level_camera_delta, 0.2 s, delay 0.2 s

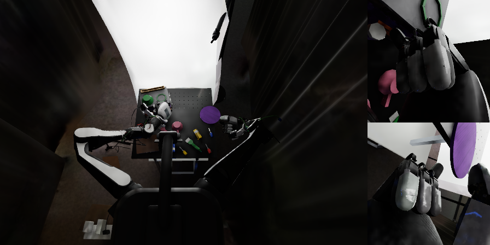R 229 1149 612, -67 0 74, 0 -100 0, 45, tips 36 105 71, 37 36 77, 23 74 6, 39 72 -7, 54 70 -19. L -178 1067 624, -24 94 23, 71 0 71, 58, tips 34 -115 76, 35 -32 80, 19 -74 13, 34 -73 -1, 48 -73 -14. Camera 1163, -1 89 46, 100 1 0

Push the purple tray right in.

R495504507500500500496t500501500i500499500 L500494497501500502507t500501500i500499500
